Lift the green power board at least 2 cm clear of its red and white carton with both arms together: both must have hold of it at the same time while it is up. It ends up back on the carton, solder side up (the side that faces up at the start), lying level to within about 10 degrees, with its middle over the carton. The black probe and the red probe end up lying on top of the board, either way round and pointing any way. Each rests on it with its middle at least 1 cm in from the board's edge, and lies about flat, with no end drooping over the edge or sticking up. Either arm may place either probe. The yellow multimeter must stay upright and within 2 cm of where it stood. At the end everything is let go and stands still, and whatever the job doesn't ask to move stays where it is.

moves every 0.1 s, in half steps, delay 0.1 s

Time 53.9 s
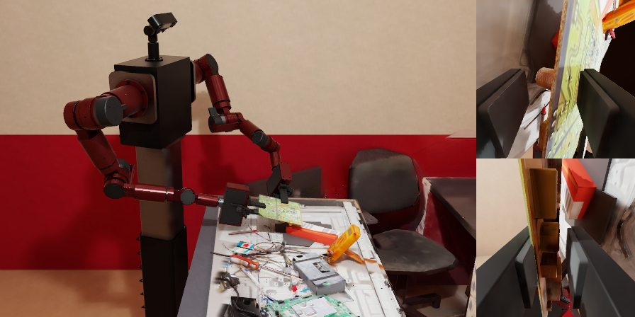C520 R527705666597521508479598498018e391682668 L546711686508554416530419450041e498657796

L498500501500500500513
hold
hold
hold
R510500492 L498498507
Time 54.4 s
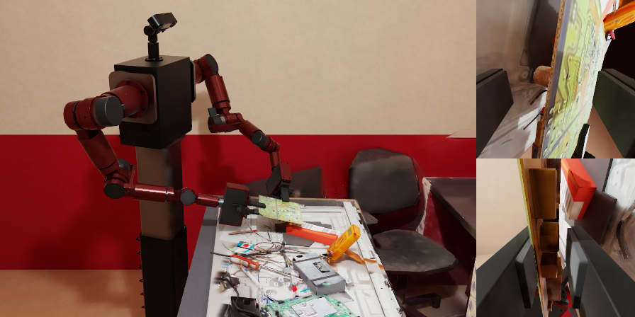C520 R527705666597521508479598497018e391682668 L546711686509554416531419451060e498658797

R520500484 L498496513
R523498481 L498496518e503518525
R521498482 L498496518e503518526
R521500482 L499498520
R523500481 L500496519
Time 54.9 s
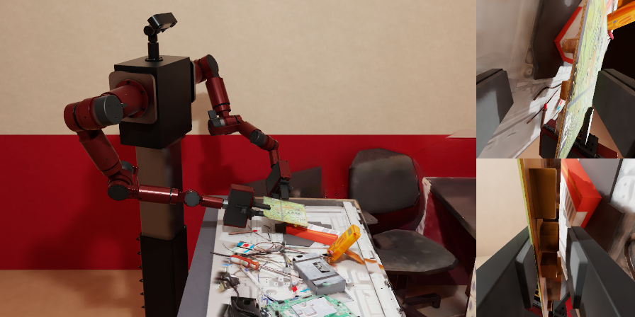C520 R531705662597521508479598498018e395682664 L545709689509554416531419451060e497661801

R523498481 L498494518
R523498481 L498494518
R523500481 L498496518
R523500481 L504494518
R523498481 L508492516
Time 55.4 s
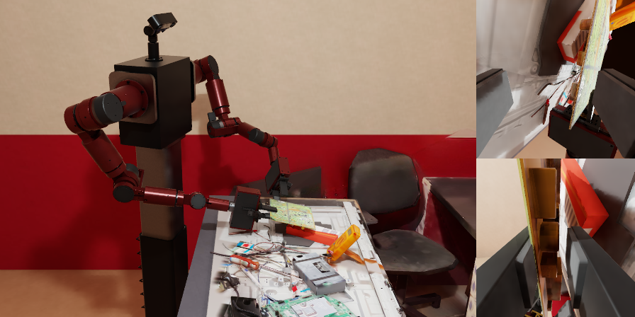C520 R537705658597521508479598498018e401682660 L545708694509554416530419450060e496665806

R521498482 L509492514
R520498480 L509492514
R522500479 L507490514
R523500481 L507490514
R519506482498500507490 L511490517
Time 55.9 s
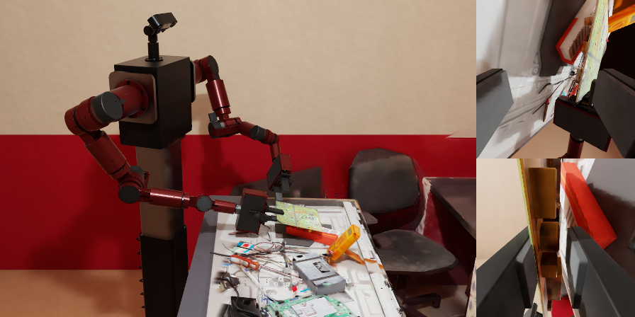C520 R543705653597521508479598498018e407681655 L547705698509554416530419450060e497666809

R515512484498500513490 L514488521
R509506488498500507490 L509492514
R500512494496500512490 L509490514
R493524498497500522490 L511488517
R495518498497500516490 L509492512
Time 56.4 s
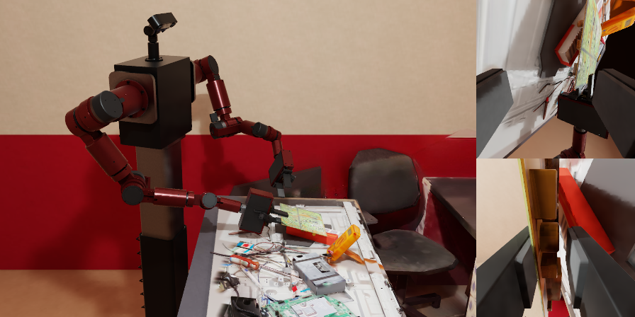C520 R546707651595531508469595497019e411679649 L549703702508554416530419450060e499667812

R494520496497500516481 L509492514
R490528497497500522480 L511488519
R494518496498500513479 L509492514
R494516496499500515477 L509492512
R490526497498500524477 L511488517
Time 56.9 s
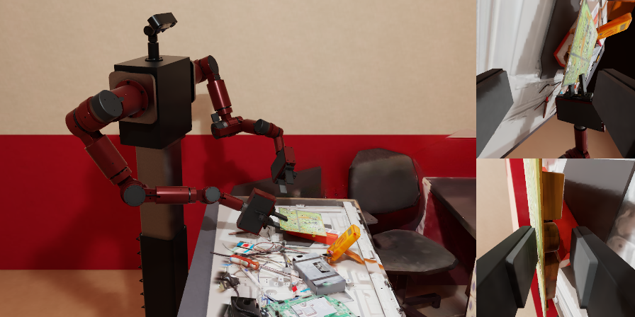C520 R544712651589545508455589496025e413678641 L551700705509554416530419450060e500667815

R495516498497500514475 L509490512
R499504496499500503523 L509490514
R499504498501502502523 L511488519
R499504498501502502518 L509492514
R487498500 L509492512
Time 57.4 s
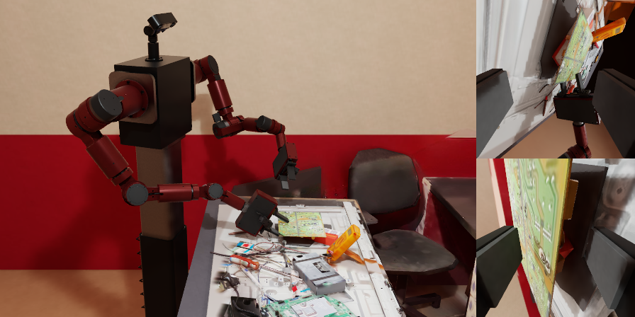C520 R543715650585553507447585495050e415676638 L554698709509554416531419450060e501667818

R476494498 L510488516
R482498496 L509492512
R482498496 L509492514
R475494496 L511488519
R482498498 L509490514
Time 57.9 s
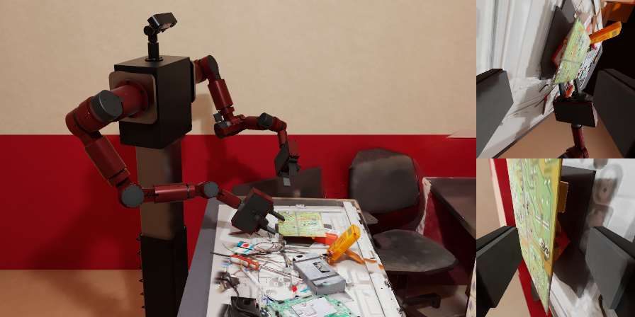C520 R539713650585553507447585495050e411678637 L556695713508554416531419450060e503666820

R475464496 L514452521
R463426497 L520410533
R458420496 L527392539
R460428495 L527390539
R478462497 L516436522
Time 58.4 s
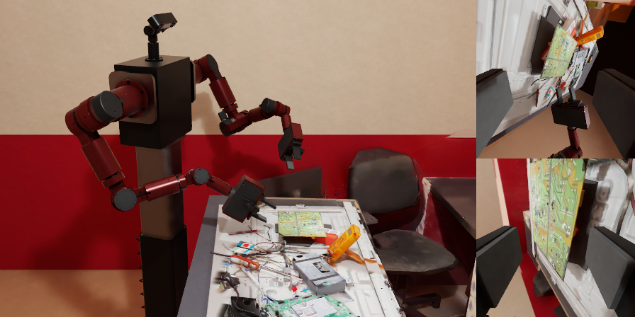C520 R530699649584553507447585495050e406679633 L560677721508554417531419450060e508662824

R496492499 L508482505
hold
hold
R498500501496496499500e498498494
R497496503484488497500e498496484
R494494506468480494500e498492471
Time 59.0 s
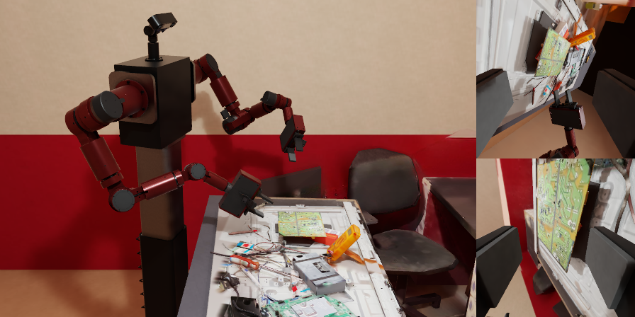C520 R529696650585553507448585491050e405679631 L561672722509554416531419450060e511660825

R491496510453470494500e496488461
R483502512442462493500e496484453
R476508515436456493500e493480445
R468520516432452495500e492476441
R459532515431450497500e489474440
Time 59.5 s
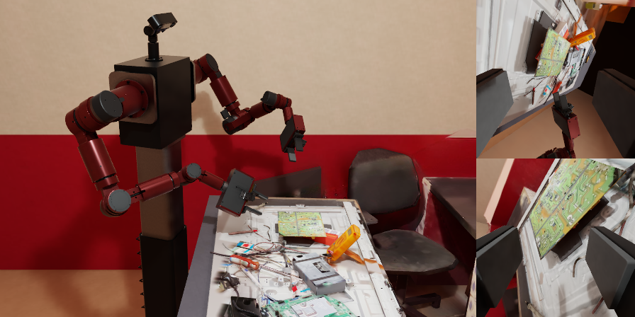C520 R524696654585552511466569436050e404675620 L561672722509554416530419450060e511660825

R451544511432450499500e488472443
R446552509434450500500e487472445
R441556502441452502500e486472450
R442554498450458503500e484474457
R449548493459466504500e488478466
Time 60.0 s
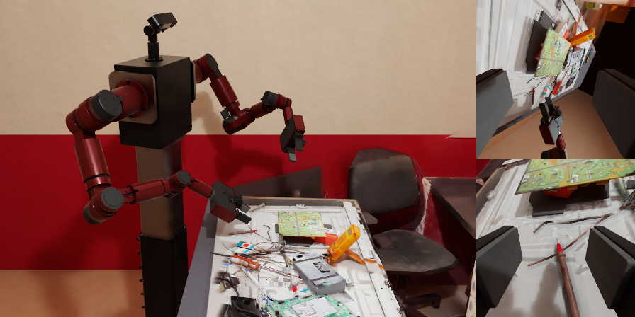C520 R511708658579559517507518402050e400668606 L561672722509554416530419450060e511660825

R459538493470474505500e491482476
R475522496484486502500e495490485
R490508497494496500500e498496494
R497502499
R500500500
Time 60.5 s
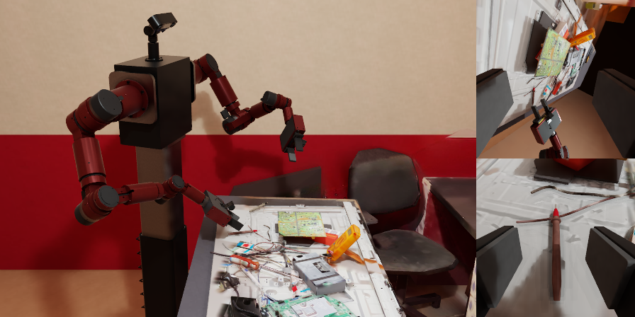C520 R503715657575564517522500403050e398665601 L561672722509554416530419450060e511660825

hold
hold
R506510500501500502480
R513520502503500501480
R516522503502500499494
R514524503
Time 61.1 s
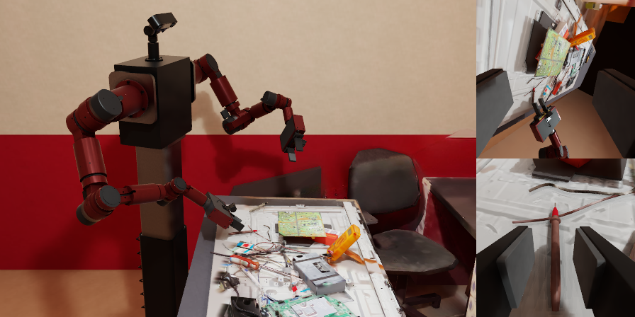C520 R505717657575564518523500403030e400665602 L561672722509554416530419450060e511660825

R510526505
R505520502
R500512500
R500504500500500500470
R498502501500500500470
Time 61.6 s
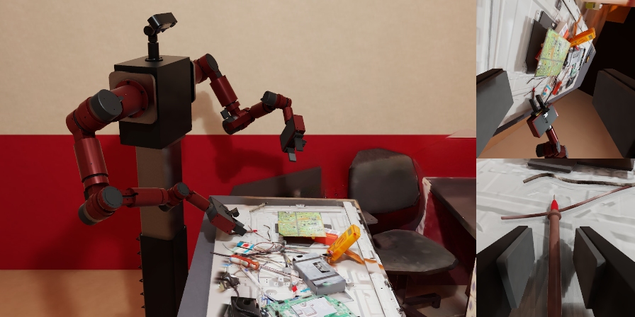C520 R507722657575564518523500403022e400667604 L561672722509554416530419450060e511660825

R498500501500500500486
R500500500501500502493
R500502500501500502493
R500500500500500500493
R500462500
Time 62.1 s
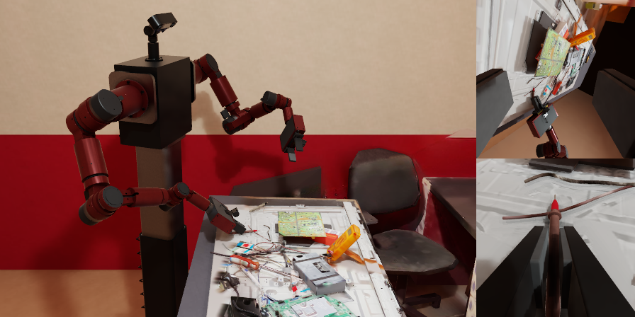C520 R507722658574564518523501403008e401666604 L561672722509554416530419450060e511660825

R500426500
R502400499
R502392499
R504434499
R504480499
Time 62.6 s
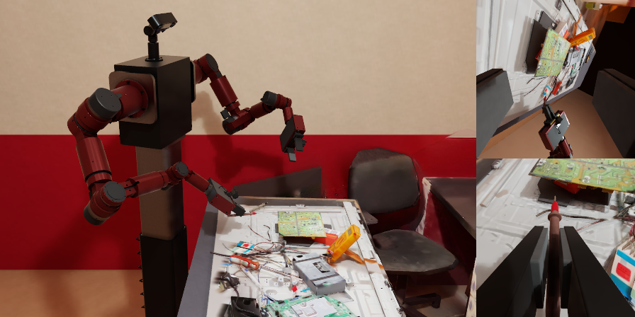C520 R507702658574565518523501403008e405661599 L561672722509554416530419450060e511660825

hold
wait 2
R506500498e503502503
R523502494497502499493e512504509
R545504490497504497493e526506518
R564504488497506497493e537506525
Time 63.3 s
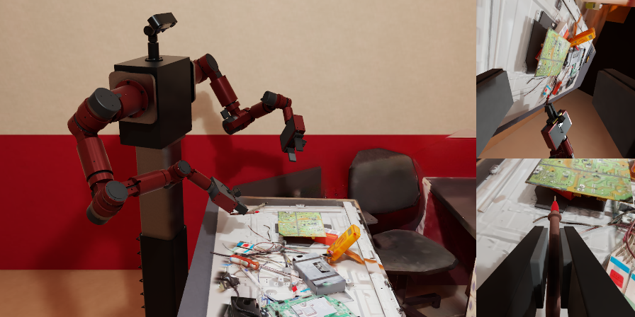C520 R510702656575564516522500402008e407660600 L561672722509554416530419450060e511660825

R579504484499508496493e546506532
R589502482499508496493e551506541
R593500481499510498494e555504546
R595498485499510498494e559502551
R590498489499510498494e558498554
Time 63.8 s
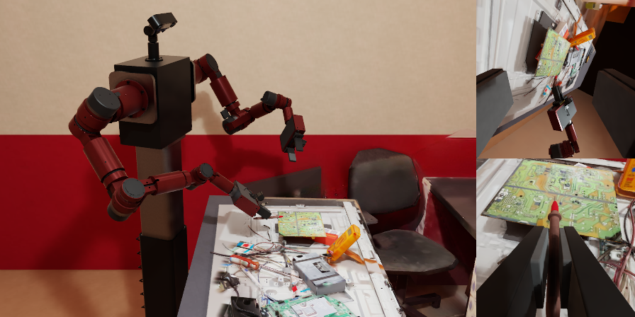C520 R532703651577563509514497401008e419662609 L561672722509554416530419450060e511660825

R582500492502510499494e554496555
R573502495504508501494e549492554
R561502497505508502494e544490552
R549502501503508503494e539490548
R538504505e531490540
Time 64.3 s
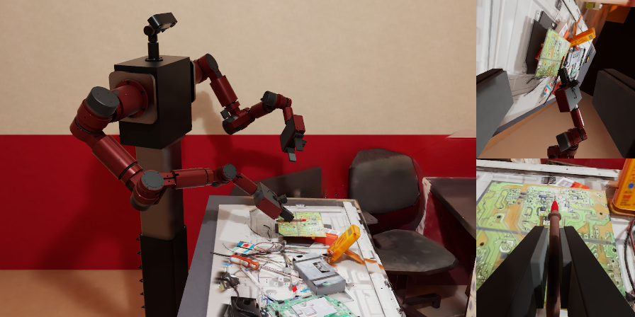C520 R551704647577564503505499400008e432660622 L561672722509554416530419450060e511660825

R527504505503502501494e521492529
R514502503e512494517
R505498502e505498507
hold
hold
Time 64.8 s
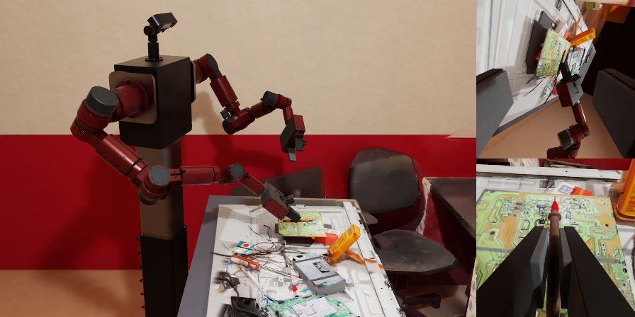C520 R556705648577564503504500400008e436659628 L561672722509554416530419450060e511660825

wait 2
R503508501
R504514501500502500494
R503516501
R503516501
R501514502
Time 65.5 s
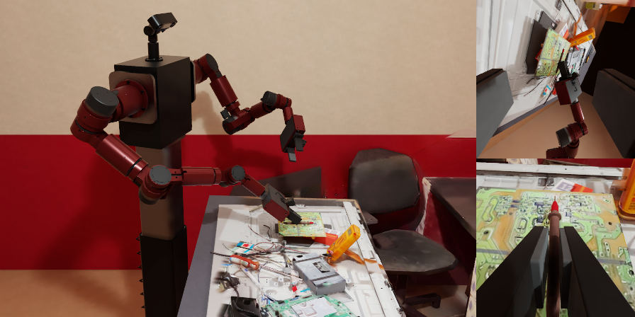C520 R557707648577564502503500400008e437659629 L561672722509554416530419450060e511660825

R501512502
R500508500500500500518
R498502501500500500518
R498500501500500500511
hold
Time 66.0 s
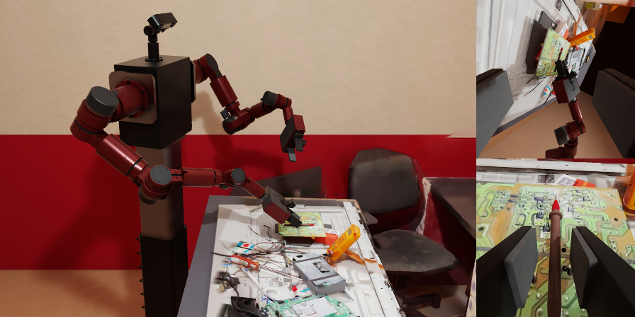C520 R557709648577564502503500400025e437659630 L561672722509554416530419450060e511660825

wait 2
R494480500
R489458500
R476428498500500500520
R463406497500500500520
R478440497499500498506
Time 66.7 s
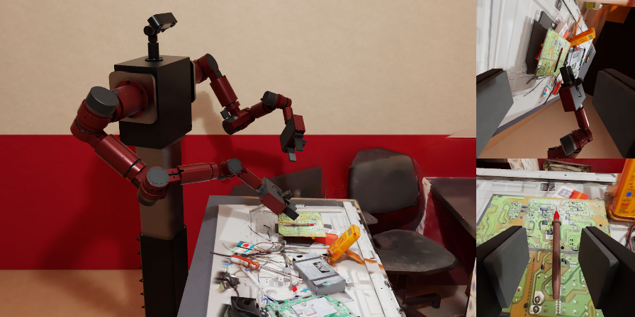C520 R552698648576565502503500400042e435659626 L561672722509554416530419450060e511660825

R497482497
hold
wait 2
R491514535500490500500e498506505
R464548624496466499500e486518516
R418584715496442499500e476532528
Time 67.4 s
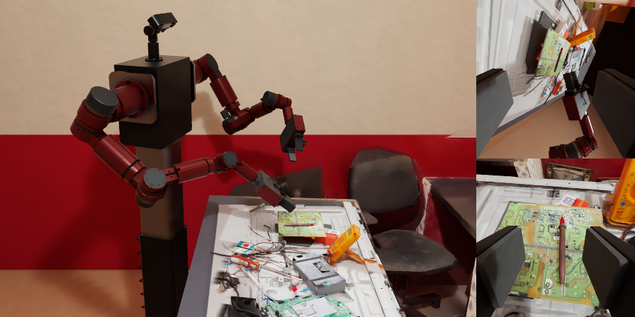C520 R549696655577564507510499400045e433660623 L561672722509554416530419450060e511660825

R373602761499428503500e468540535
R352592743503432503500e470536534
R386558660505456502500e478524523
R448524563501482504500e491510510
R490504512
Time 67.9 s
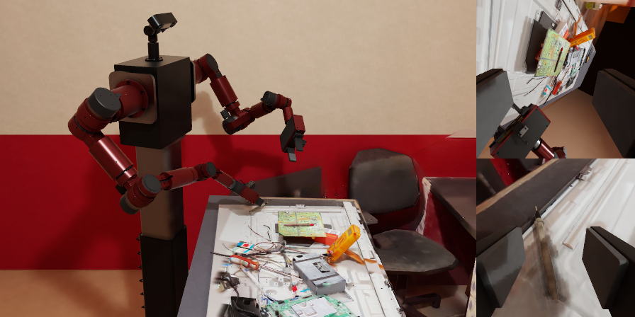C520 R522715707563564543556500417045e427667630 L561672722509554416530419450060e511660825

hold
hold
hold
R503510503499500498490
R507522508501498497490
R505526509
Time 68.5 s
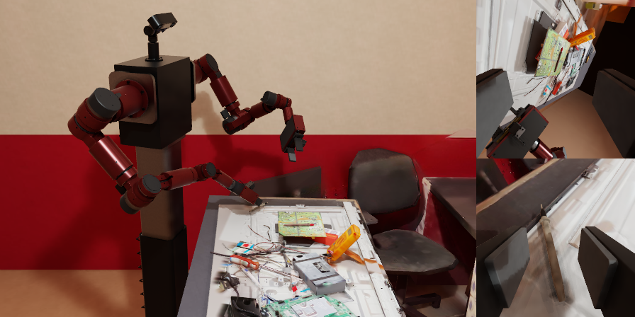C520 R522716708563564544557500418037e427668631 L561672722509554416530419450060e511660825

R505524507
R505524507
R504518505e510494503
R501510502e509492497
R501504497498500501465
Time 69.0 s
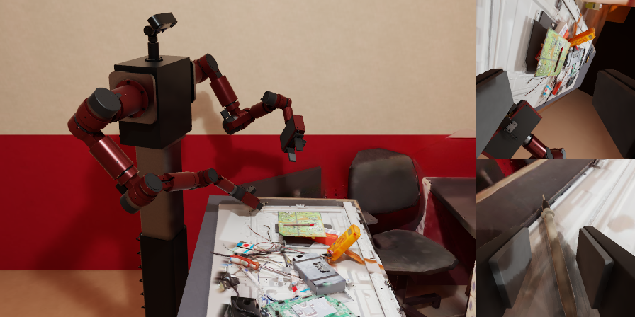C520 R523722710563564545558500418035e428668634 L561672722509554416530419450060e511660825

R499502498500500500465
R500500500500500500482
R500502500500500500493
R500500500500500500493
R500500500500500500493
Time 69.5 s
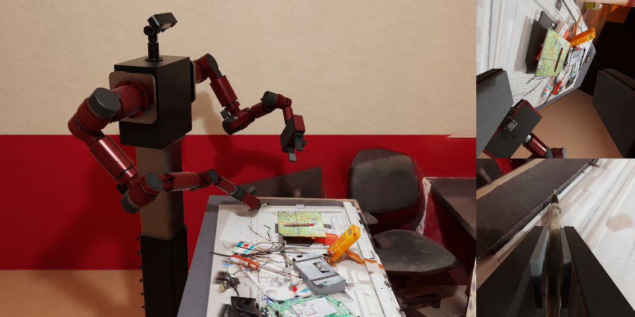C520 R523722710563564544558500418008e428667633 L561672722509554416530419450060e511660825

R500462500
R500424500
R502400499
R502392499
R504434499
